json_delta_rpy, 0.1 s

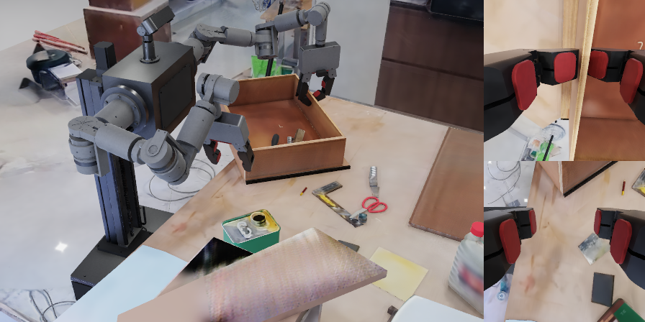R 302 -19 207, 1 45 -89, 100 -3 0, 106. L 444 700 108, 0 6 -100, -84 -55 -3, 2. Camera 867 -1475 1277, -28 78 -56, 94 34 0

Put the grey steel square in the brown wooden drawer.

{"left": {"position": {"x": 3.3, "y": 7.2, "z": 0.6}, "rotation": {"roll": 0.8, "pitch": -0.1, "yaw": 0.3}, "grip": 0.00}}
